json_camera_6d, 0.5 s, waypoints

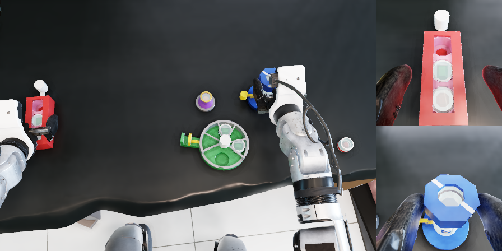R 172 -90 714, -9 -65 75, 100 -6 6, 47. L -321 -9 714, -7 -49 87, 99 -10 2, 69. Camera 723, 0 -35 -94
{"right": {"position": [0.172, -0.090, 0.714], "rotation": [-0.003, -0.756, -0.655, 0.996, -0.059, 0.064], "gripper": 0.047}, "left": {"position": [-0.321, -0.009, 0.714], "rotation": [-0.078, -0.866, -0.494, 0.995, -0.102, 0.022], "gripper": 0.069}}

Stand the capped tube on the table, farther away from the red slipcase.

{"right": {"position": [0.176, -0.096, 0.718], "rotation": [-0.018, -0.730, -0.683, 0.997, -0.067, 0.046], "gripper": 0.002}, "left": {"position": [-0.322, -0.012, 0.712], "rotation": [-0.074, -0.862, -0.502, 0.995, -0.101, 0.027], "gripper": 0.069}}
